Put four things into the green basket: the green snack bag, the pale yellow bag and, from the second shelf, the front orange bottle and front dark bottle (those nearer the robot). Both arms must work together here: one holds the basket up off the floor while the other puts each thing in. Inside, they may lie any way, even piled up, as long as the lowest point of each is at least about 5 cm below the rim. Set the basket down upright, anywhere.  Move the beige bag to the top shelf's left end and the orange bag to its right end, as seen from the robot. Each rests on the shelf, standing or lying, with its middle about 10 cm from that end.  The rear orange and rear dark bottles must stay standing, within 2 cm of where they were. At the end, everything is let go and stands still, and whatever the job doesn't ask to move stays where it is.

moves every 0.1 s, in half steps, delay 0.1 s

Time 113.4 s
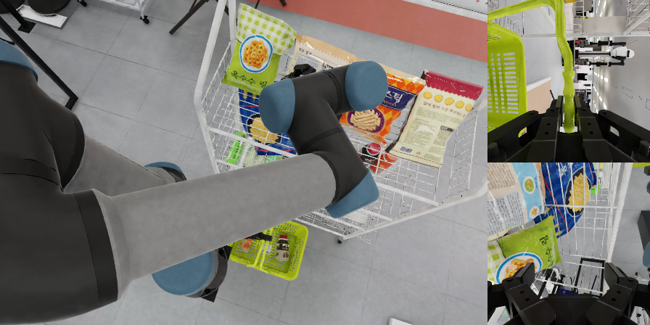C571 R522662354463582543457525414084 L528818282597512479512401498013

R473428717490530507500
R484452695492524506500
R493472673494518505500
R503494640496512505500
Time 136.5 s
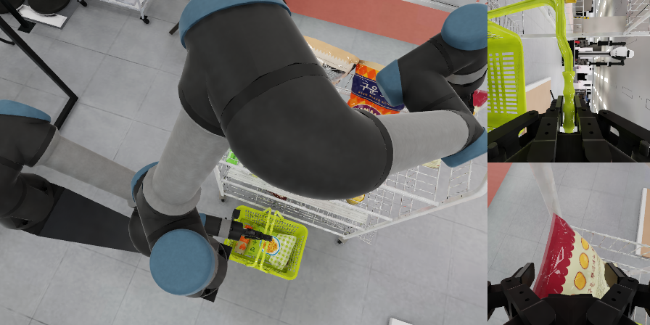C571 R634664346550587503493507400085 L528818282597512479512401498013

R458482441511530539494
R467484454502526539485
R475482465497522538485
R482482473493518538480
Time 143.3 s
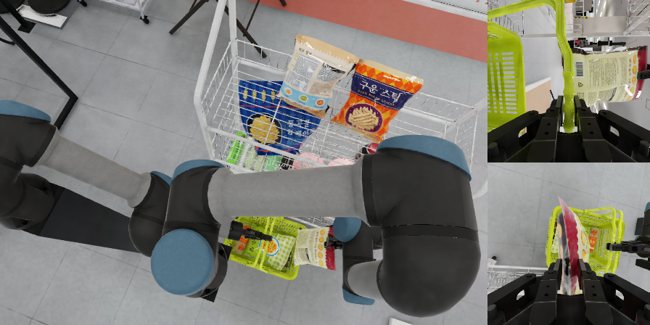C571 R577780272462592496409463517019 L528818282597512479512401498013

R412680505504522521490
R413662514507516526490
R413648518509510531490
R411640524511506535490
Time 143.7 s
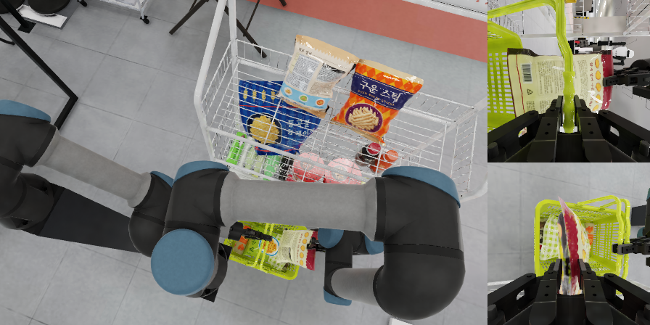C571 R567800272455590500413457525019 L528818282597512479512401498013

R410636526513504538490
R416624525512502536490
R423614524510502533490
R429602523511500530490
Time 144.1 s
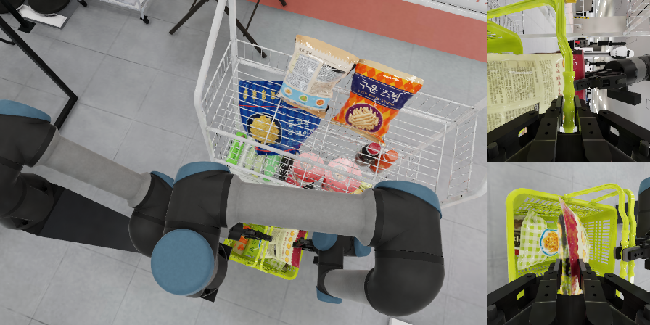C571 R556818275443582505422443525019 L528818282597512479512401498013

R434594521509500527490
R437590522508500525490
R439588521510500524490
R440586522510500524490
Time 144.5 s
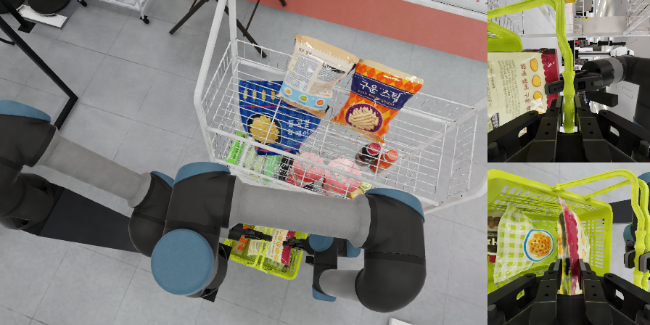C571 R547831278432573508430432523019 L528818282597512479512401498013

R440584522510500524490
R440584522508500525490
R440584522508500523490
R445578520507500521490
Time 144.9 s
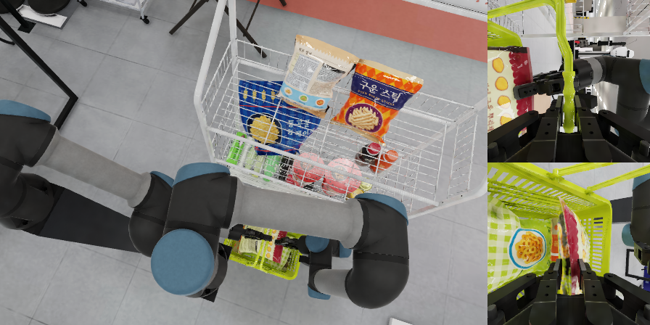C571 R539842280425565511438424520019 L528818282597512479512401498013

R450570517507500519490
R464550514505500513490
R478532509505500509490
R488516506
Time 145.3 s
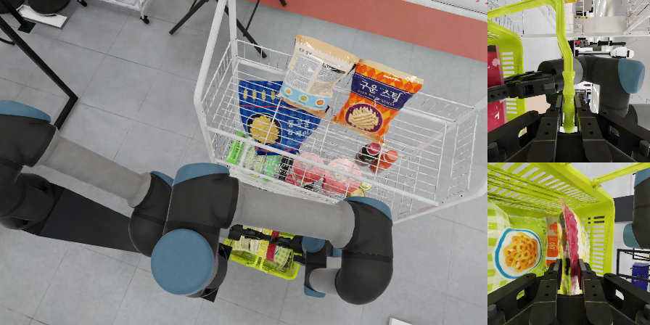C571 R533850282420558512444419518019 L528818282597512479512401498013

R496508505
R497502504
hold
hold
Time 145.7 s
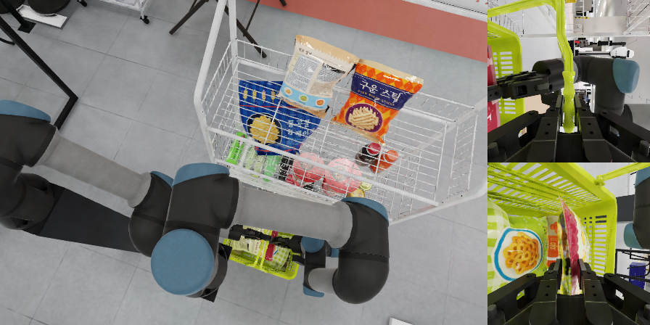C571 R532852282419557513445418518019 L528818282597512479512401498013

hold
hold
R501500502502500499536
R501500502500500500536
R501500502500500500536
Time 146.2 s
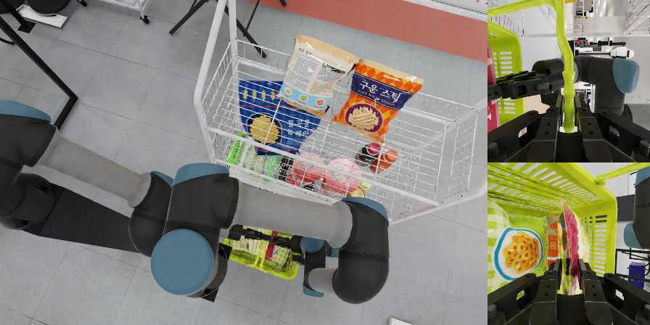C571 R532852282419557513445418517019 L528818282597512479512401498013

R500500500500500500536
R500500500500500500530
R500500500500500500516
hold
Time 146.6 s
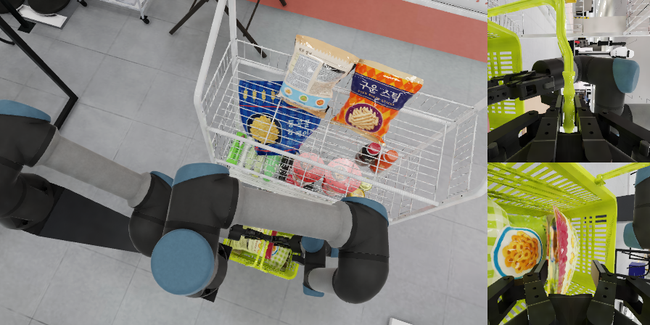C571 R532852283419557513446418517053 L528818282597512479512401498013

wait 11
R519488497
R537474494
R565446491
R588422488
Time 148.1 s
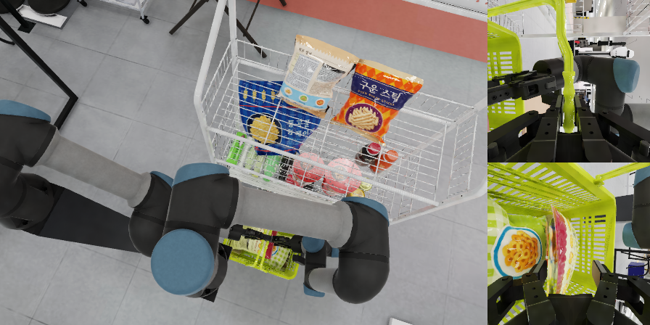C571 R533851282418556513446418517055 L528818282597512479512401498013

R587378493503500496500
R579342500505500497500
R563308508507500496508
R549286515509500495508
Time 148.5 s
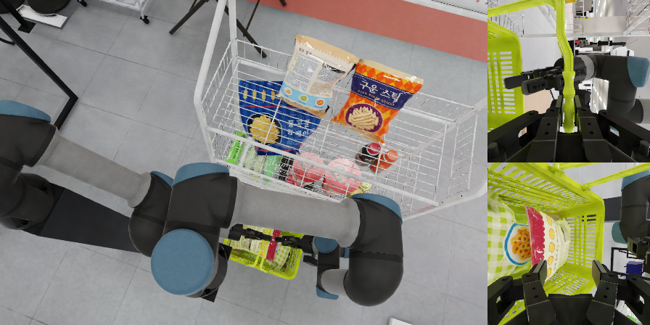C571 R542839282419557514445418516055 L528818282597512479512401498013

R540272520509498495512
R534264523509498495512
R531260525511498494511 L487514505500500504490
R529258525512498496508 L473526509502500508490
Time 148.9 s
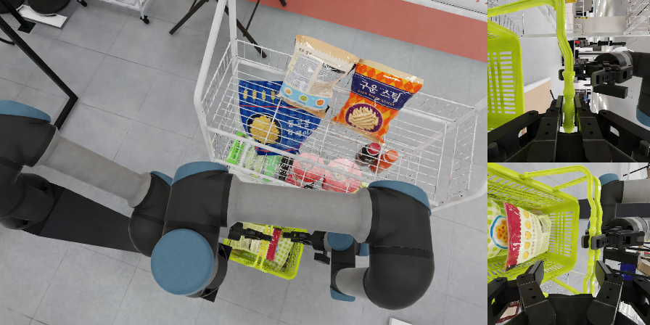C571 R547812284419557515444418513065 L528818282597512479512401498013

R526258525512496494510 L454546515502500512490
R525258523516494492509 L440560520503500514490
R521258523519488488510 L431568524502500517490
R518258522524484485509 L423576526503500519490
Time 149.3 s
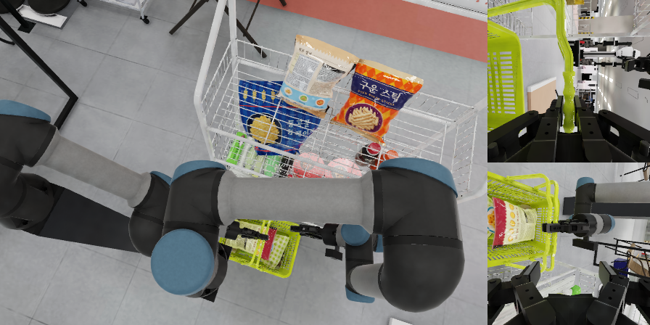C571 R551784287420558517442419508073 L524822283597516480516401497013

R515258519530476480510 L418582529504500521490
R510258520535470475509 L415584531504500521490
R504260516542460469506 L416586530504500521490
R499264516549452463500 L416586530504500521490
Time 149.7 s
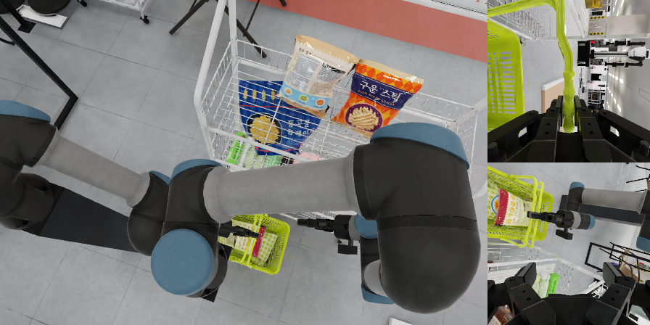C571 R553759289423561517437422496081 L516830286595523480523403496013

R493280513555444458500 L428578526504500516490
R488296511558438456500 L440568522503500514490
R482320514561434453500 L451558519501498511490
R480336517562434450500 L461552516502498508490
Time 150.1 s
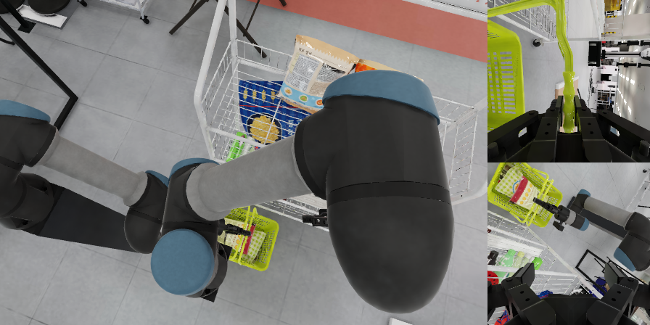C571 R553728291431570516430439463085 L506840289593531480530405494013

R480348531562432450500 L468548512502498508490
R481354546562432450500 L472546510501500506490
R483350576562434450500 L472548510502500508490
R486344604562436450500 L468554512503500510490
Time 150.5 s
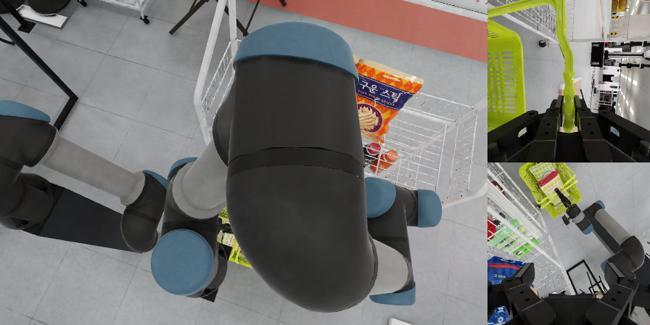C571 R551709294441579517435467431085 L504844290593531480531405494013

R491342635557444454500 L471550513503500510490
R495344660551450460500 L475540513503500510490
R501352680543460466500 L482528509501500506490
R505358691537468472500 L488522506501500506490
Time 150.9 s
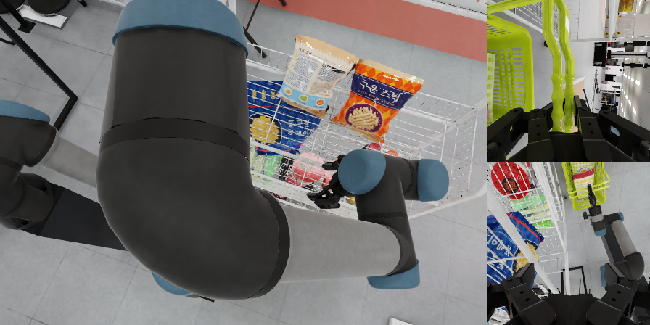C571 R550694306451584523449494414085 L502848291592533480533406494013

R510368702531476477500 L489520506
R513374707527482482500 L491516505
R515380711522488486500 L493510504502500504493
R515382715520490490500 L493508504
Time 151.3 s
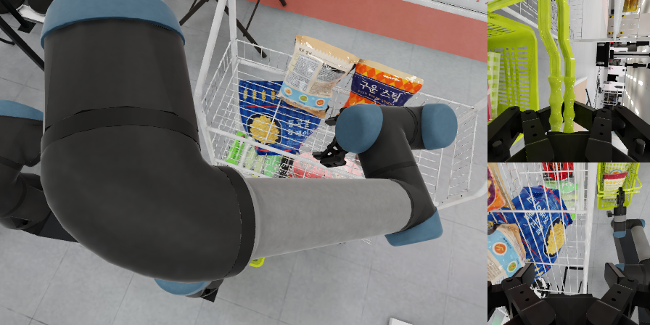C571 R551676333458585531462514409085 L501850291592535480534406493002

R517394710518492491500 L495506503
R517402705517494493500 L496506502
R519430684512496494500 L496504502
R522454664509496495500 L496504502
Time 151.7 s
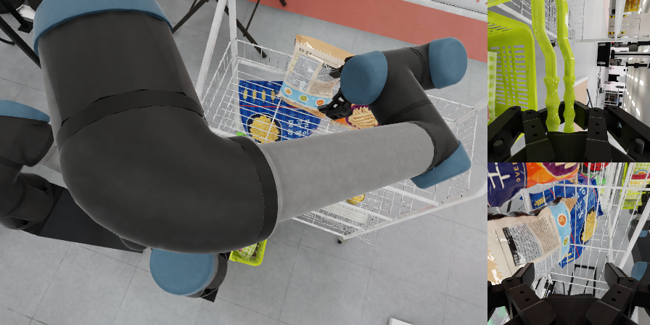C571 R554663358460584536466522409085 L500850291591535480535407493000

R524478634505498497500 L496504502
R525496609 L496504502
R518502574 L498504501
R512504545 L498504501
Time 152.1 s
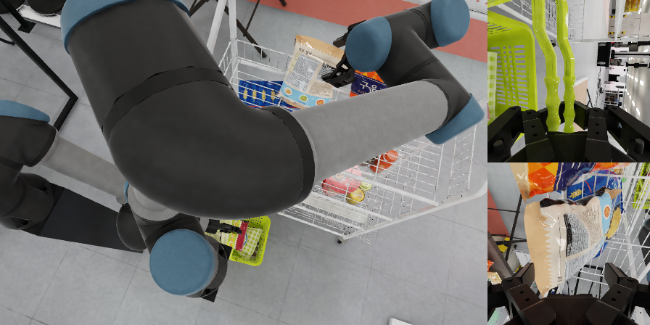C571 R556659375460584538467525409085 L500850291591536480535407493000

R507502526 L498504501
R505500513 L498504501
R504500507 L498504501
R502498504
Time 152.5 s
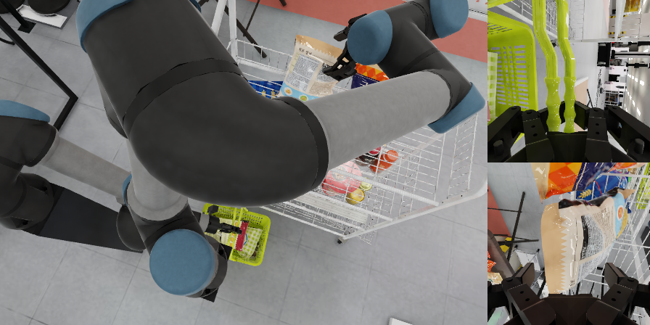C571 R557660379460584538467525409085 L500850291591536481535407493000

hold
hold
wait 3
R495512507 L500500500499500498540
R489524513 L500500500499500498540
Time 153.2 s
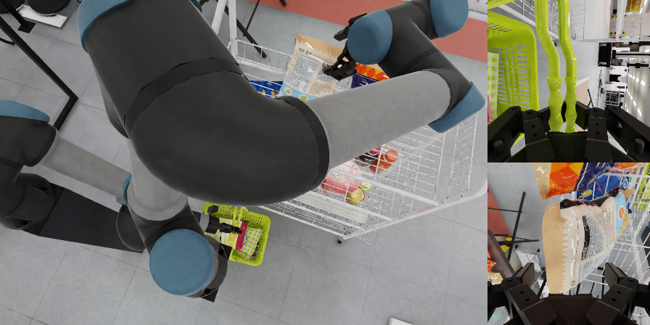C571 R557660379460584538467525409085 L500851291591536481535407493000

R479542520 L500500500500500500540
R472556524 L500500500500500500540
R470560525 L500500500500500500540
R469558523 L502498499500500500536
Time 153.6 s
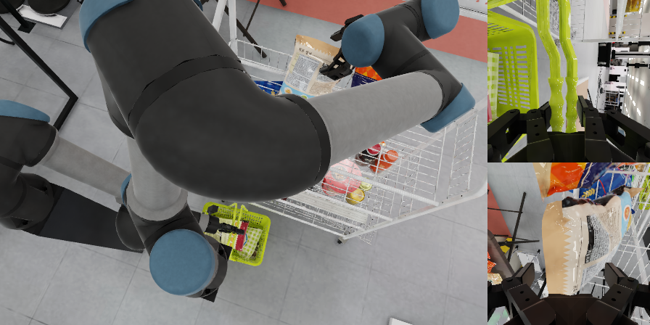C571 R556663382461584538467526409085 L500851291591536481535407493031

R477544516 L502498499500500500522
R482530509 L502498499500500500519
R486514491491500505492 L502498499500500500513
R486502473483500507492
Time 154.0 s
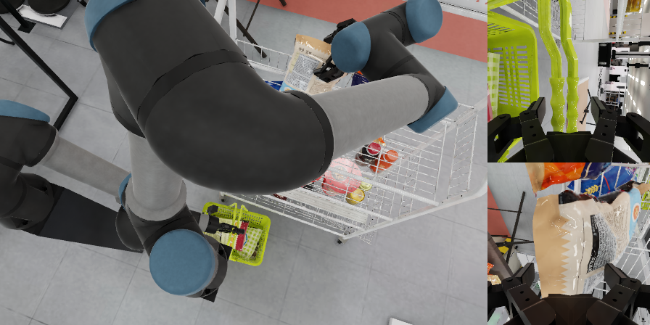C571 R553668384461584538467526409085 L499851292591536481535407493058

R486492455474500511481 L492492502
R486484442466500513481 L481488503
R486478435463500515475 L457480509
R485472429460500514477 L437472513
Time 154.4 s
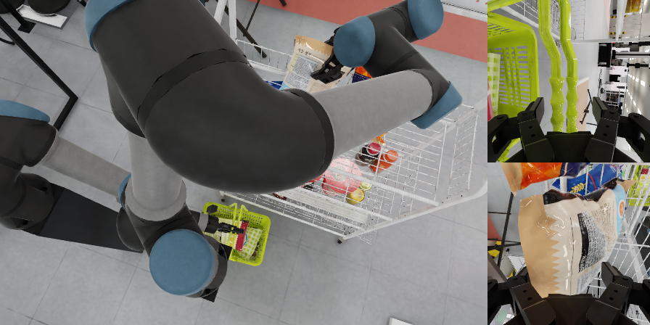C571 R552668380458585530466516407073 L498850292591536481535407493059

R487472432462498513477 L414466517
R486472435464498512481 L396462520
R490476451473498509460 L380462524500500500507
R493484465481500507460 L367462526500500500507
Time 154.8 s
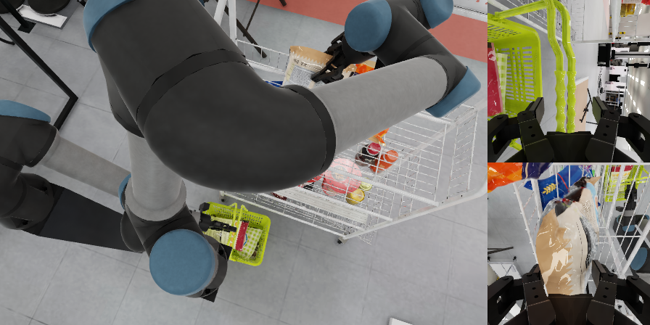C571 R550665372453587517466500406052 L489847294591536481535407493059

R495490478488500504460 L381468523500500500509
R497494486495500503460 L397472519497500499509
R497498490496500502460 L430482514497500499505
R498498492498500501460 L457488509
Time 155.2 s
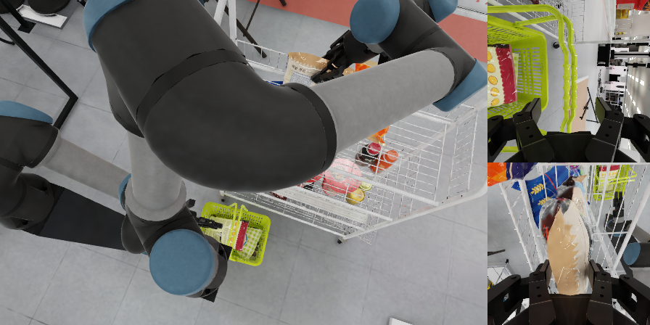C571 R550664370451586512466494406043 L476843297591536481535407493066

R498500492498500501460 L477494503
R499500494498500501460 L488498502
R499500494 L491502500
R499500494 L494502501
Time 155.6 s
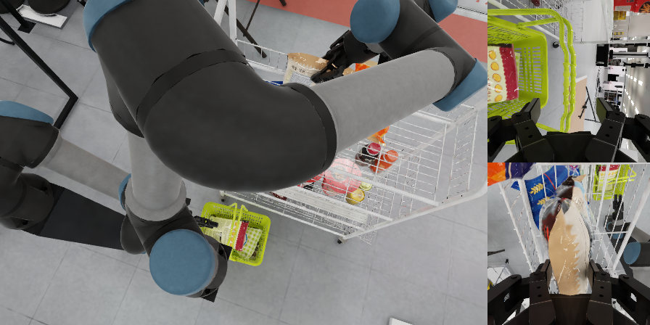C571 R549663370451586512466494406042 L471842297592535481535406493068

R499500494 L496502500
R499500494 L496502500
R499500494 L496504500
R499500494 L496504500
R499500494 L496502500
R499500494 L496502500
R499500494 L496502500
R499500494 L496502500
R499500494 L496502500
R499500494 L496502502
R499500494 L496502502
R499500494
R499500494
R499500494
R495478494
R487458493
R454452506
R418452520
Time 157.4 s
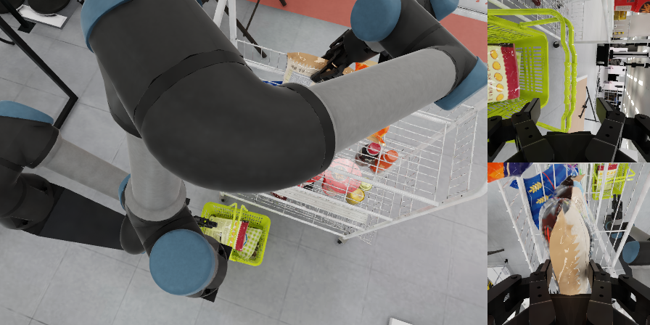C571 R549662369451586512466493406042 L470842297591536480535407494068

R383464538
R358476551
R343486559
R336492562
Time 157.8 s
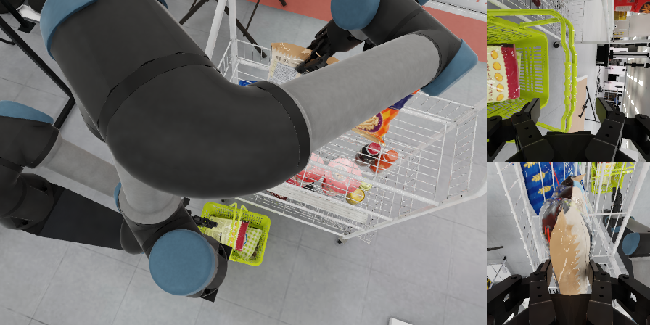C571 R537657373451586511466493406042 L470842298591536480535407494068

R358506556
R383518547
R419530535
R448540525
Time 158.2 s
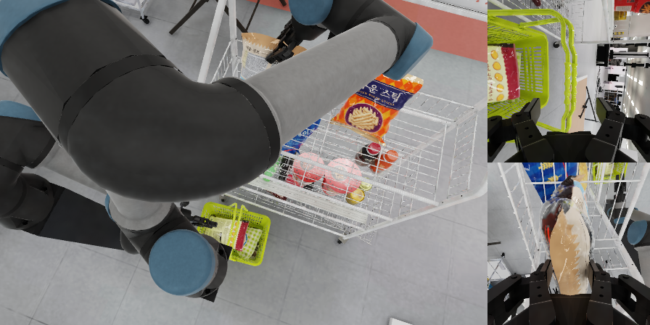C571 R520658380451586511466493406042 L470842298591536480535407494068

R470532516
R482526509
R491516505
R494510501
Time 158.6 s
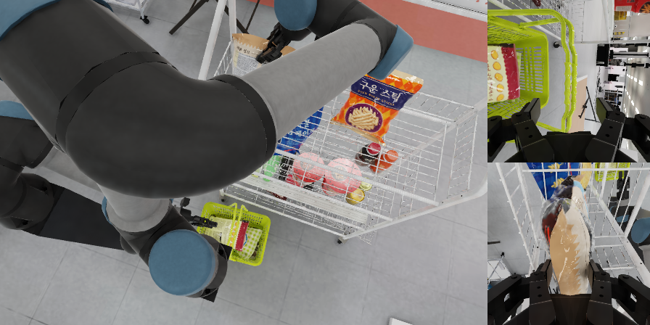C571 R515661383451586511466493406042 L470842298591536480535407494068

R496506500
R497506499
R497504499
R497504499
R497504499
R497504499
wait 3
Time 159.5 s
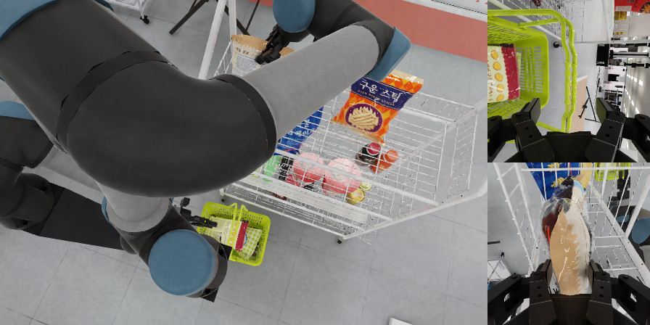C571 R515662383451586511466493406042 L470842298591536480535407494068

hold
R503500510507500496516
R507498519515500494516
R511500530522500491528
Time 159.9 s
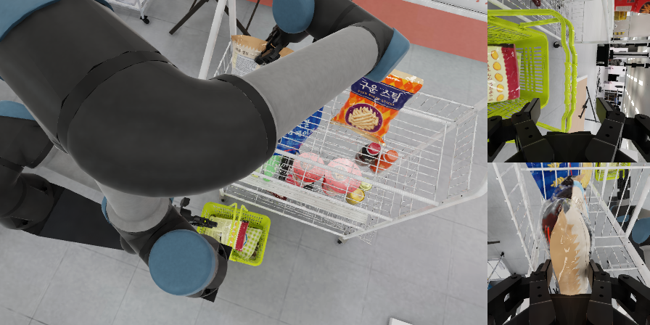C571 R515663383451586512466494406042 L470842298591536480535407494068

R514502540530500489528
R517506545532500488533
R519510549534500487519
R519512549532500488515
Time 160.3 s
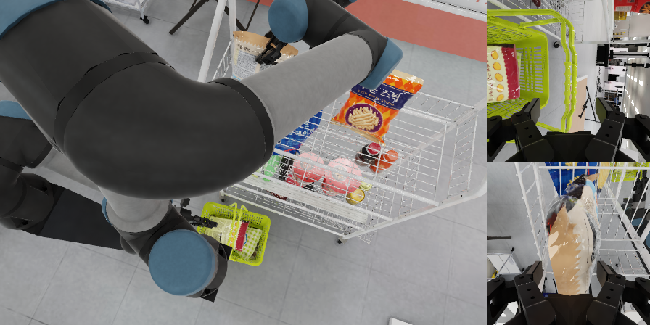C571 R516664387454586521466505406068 L470842298591536480535407494068

R519514549532500488511
R518514543528500490511
R516514539526502489509
R514510527519502493505
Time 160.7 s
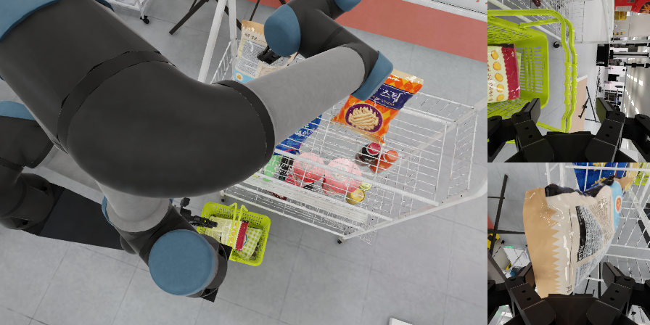C571 R517665393458585532467519407081 L470842298591536480535407494068

R511506517512502496500
R516486501505500497500
R523466488
R529452478
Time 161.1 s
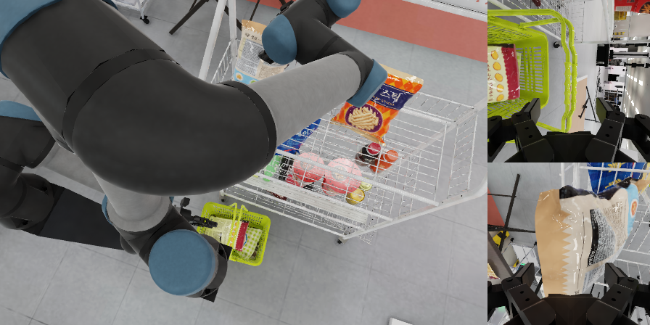C571 R518666396460584537467525409085 L470842298591536480535407494068

R532440474
R527448479
R521462484
R516474492
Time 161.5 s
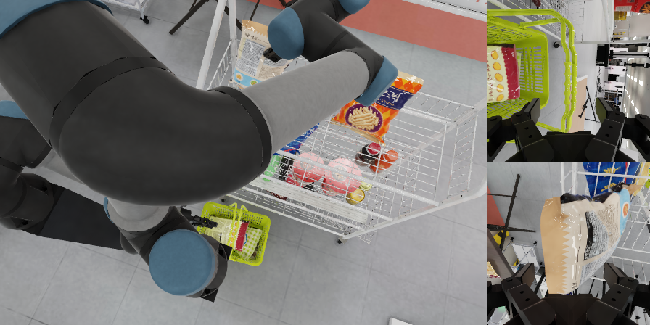C571 R521661393460584537468525409085 L470842298591536480535407494068

R512482496
R510486497
R508488498
R508488498
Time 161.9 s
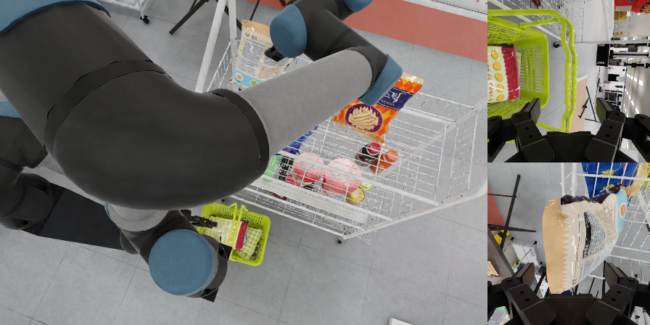C571 R522660393460584537468525409085 L470842298591536480535407494068

R508488498
R508490498
R508490498
R507490501
R507490501
R507490501
R506490499
R506490499
R506490499
R506492499
R506492499
R504494500
R504496500
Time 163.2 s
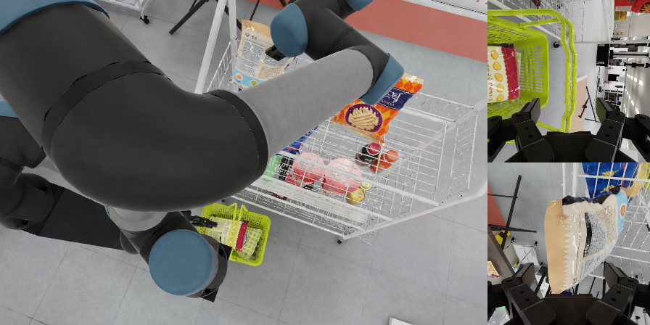C571 R522659393460584537468525409085 L470842298591536480535407494068

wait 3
R505486484
R508472469
R510484425502506504500
R509500387501510506500
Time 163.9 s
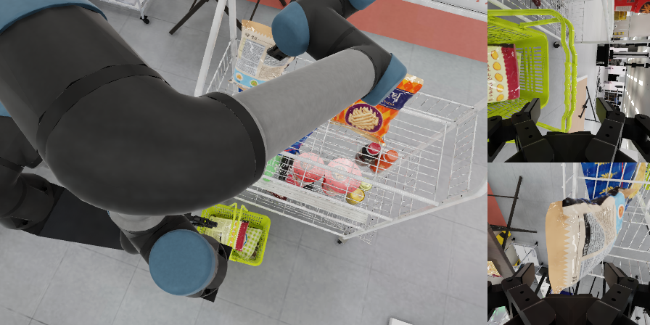C571 R523657391461584538468526409085 L470842298591536480535407494068

R520534352500516504500
R529564330497520504500
R577562345491522487500
R622550367483524473500
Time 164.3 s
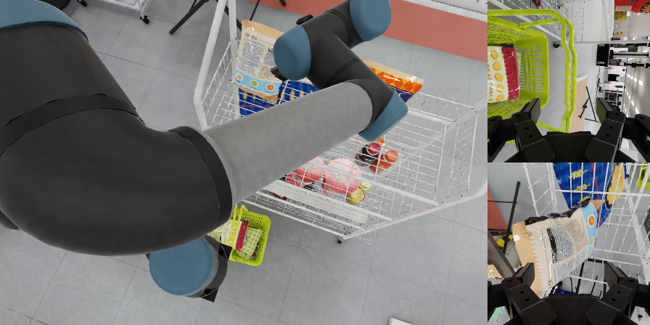C571 R526659375462583540462525411085 L470842298591536480535407494068

R668524403476524458500
R699502432471524449500
R718488452468522442500
R729478464467522441500
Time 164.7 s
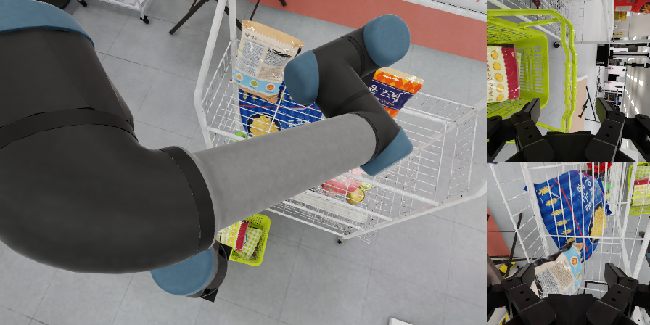C571 R541664363475590537458524413085 L470842298591536480535407494068

R728476474467522441500
R724474480468520442500
R692486506472518451500
R661498529478514462500
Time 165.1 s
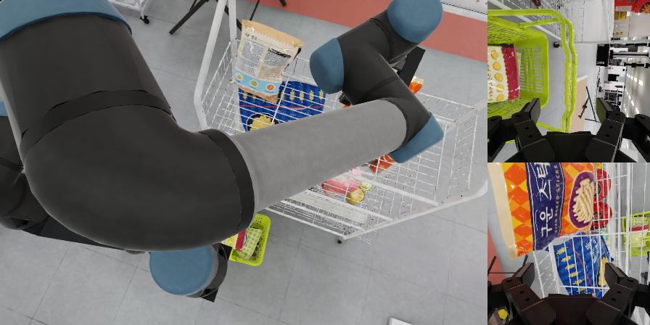C571 R571660358505597523456523413085 L470842298591536480535407494068

R615512548486510473500
R579520561492506484500
R546520550495502491500
R524516537
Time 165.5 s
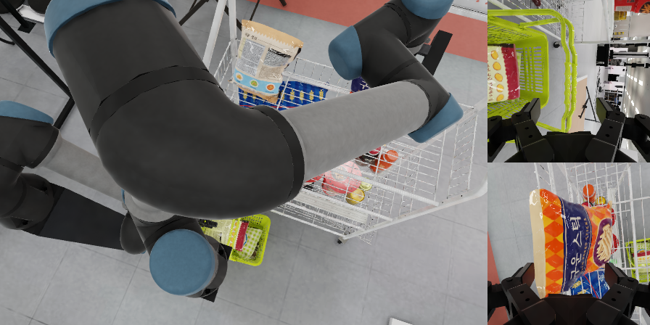C571 R587660362518597516454522414085 L470842298591536480535407494068

R512512523
R505510513
R500508509
R498508505
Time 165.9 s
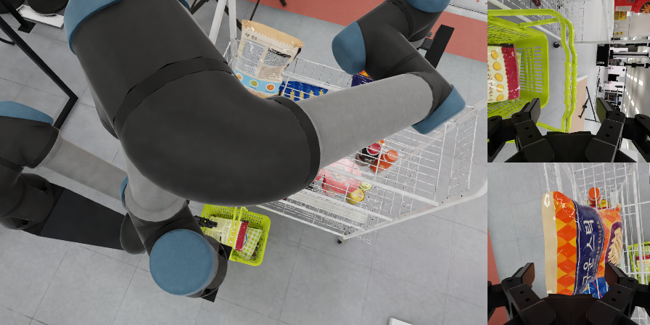C571 R590661365520597515455523414085 L470842298591536480535407494068

R498508505
R497506504
R497506504
R497504504
R497504504
R499504503
R499504503
R499504503
R498504501
R498506501
R498504501
R498504501
R498504501
R498504501
R498504501
R498504501
R498504501
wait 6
R503512501
R505526504
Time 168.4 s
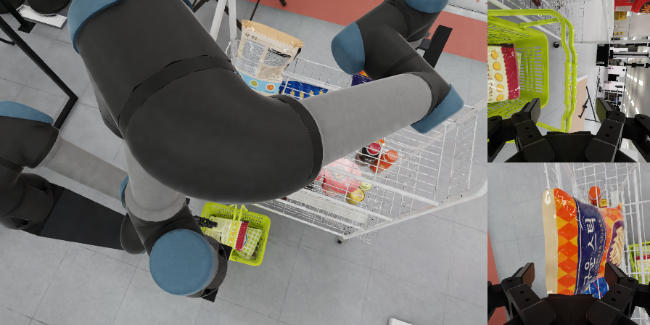C571 R590662366520597515455522414085 L470842298591536480535407494068

R508544507
R511558508
R511560508
R513558507
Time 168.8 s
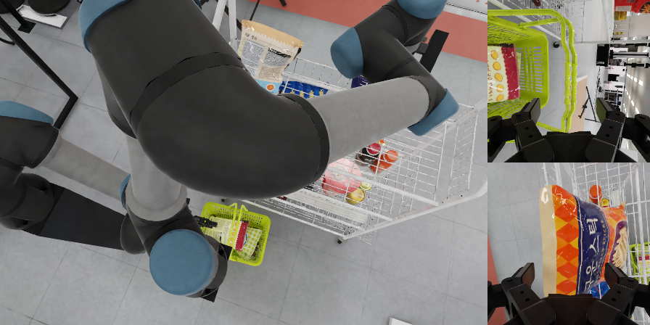C571 R591667367520597515455522414085 L470842298591536480535407494068

R509542504
R506528503
R498510492495498503494
R492498480490498507494
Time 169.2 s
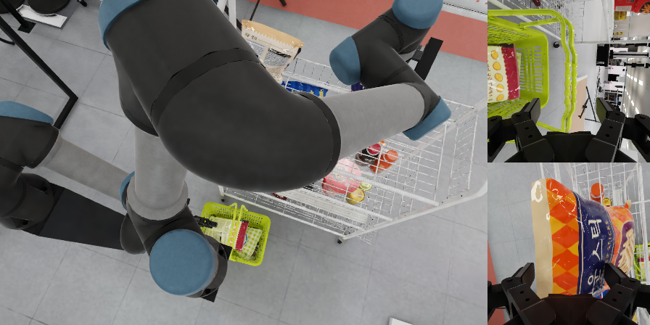C571 R592672367520597515455522414085 L470842298591536480535407494068

R485486467485498510485
R482478457479498511485
R480470449477500512481
R478466444473500514483
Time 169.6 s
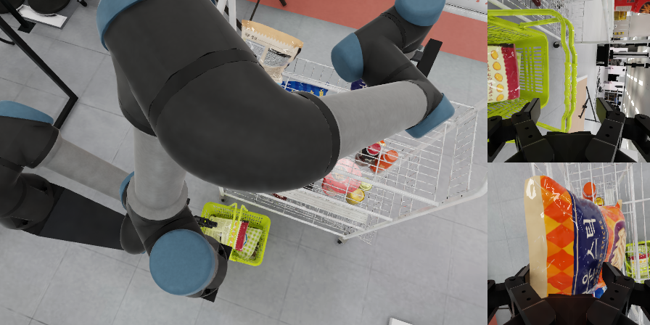C571 R590672364516598509455516412076 L470842298591536480535407494068

R477464442473500514480
R476462440471500513483
R478464444472500512482
R479468446474500511485
